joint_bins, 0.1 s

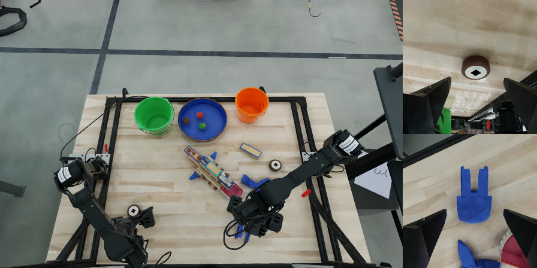R joints 31 102 73 -49 -10 -35, -210 -156 94, -24 10 -96, 40 92 0, 79. L joints -55 114 76 -79 -10 18, -184 293 57, 48 12 -87, -24 97 0, 72. Camera -297 9 1021, 43 1 -90, -1 -100 -2

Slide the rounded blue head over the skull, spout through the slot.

128 127 127 128 128 128 255 128 128 128 128 128 128 230
